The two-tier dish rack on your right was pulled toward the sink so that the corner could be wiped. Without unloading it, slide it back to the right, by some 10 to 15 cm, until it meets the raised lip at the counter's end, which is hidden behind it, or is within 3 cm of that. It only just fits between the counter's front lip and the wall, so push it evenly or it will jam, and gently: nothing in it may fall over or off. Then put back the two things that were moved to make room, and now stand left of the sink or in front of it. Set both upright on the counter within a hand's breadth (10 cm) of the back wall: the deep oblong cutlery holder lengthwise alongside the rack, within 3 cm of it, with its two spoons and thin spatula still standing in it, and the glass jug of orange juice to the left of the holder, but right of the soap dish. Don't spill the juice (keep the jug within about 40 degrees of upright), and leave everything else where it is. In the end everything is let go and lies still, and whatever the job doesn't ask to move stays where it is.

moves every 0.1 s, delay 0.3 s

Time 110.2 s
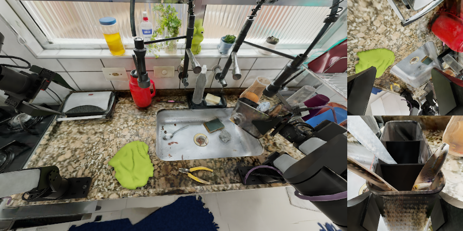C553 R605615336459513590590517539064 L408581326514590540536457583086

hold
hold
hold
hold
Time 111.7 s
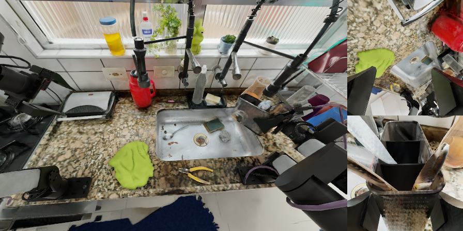C553 R606610337459510591591504541064 L408581326514590540536457583086

R536493505503512495490
R538491505503512494490
R540489505503513493490
R545488505503514493490
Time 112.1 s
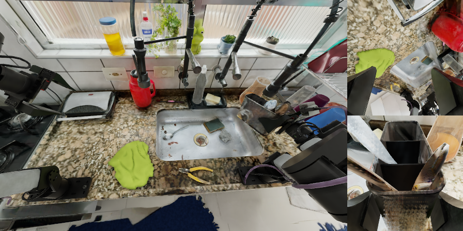C553 R613611338467509594594506533064 L408581326514590540536457583086

R549487506503515492490
R554486509503517492490
R557485512504518490490
R561485517503519490490
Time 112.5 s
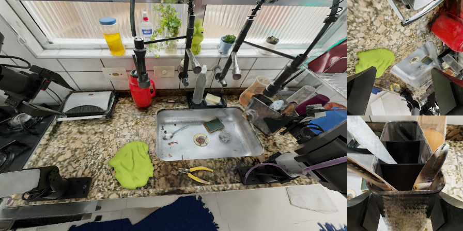C553 R620612338474509596596508525064 L408581326514590540536457583086

R565485521503520489490
R565483528503519488490
R563484534504519489490
R547484527504515489490
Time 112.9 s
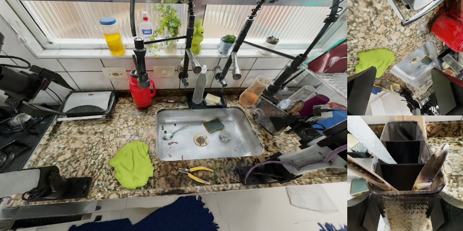C553 R631614340484509598598510515064 L408581326514590540536457583086

R544484529504515490490
R542483532504515490490
R539483530505514490490
R538483528505513491490
